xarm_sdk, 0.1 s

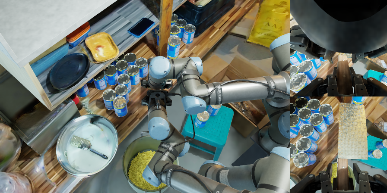R 505 112 283, 26 -22 -94, -62 -79 1, 49. L 479 133 272, 66 -52 -55, -62 -79 0, 30. Camera 26 530 1263, 41 -30 -86, -60 -80 0
right.set_servo_cartesian([505.2, 112.4, 282.9, 179.6, -19.9, -38.1])
right.set_gripper_position(480)
left.set_servo_cartesian([478.8, 132.9, 271.7, 179.9, -56.8, -38.0])
left.set_gripper_position(290)

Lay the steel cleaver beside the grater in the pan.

right.set_servo_cartesian([506.1, 111.6, 291.9, 179.6, -19.9, -38.0])
right.set_gripper_position(482)
left.set_servo_cartesian([478.9, 132.9, 272.0, 179.8, -56.8, -37.9])
left.set_gripper_position(2)
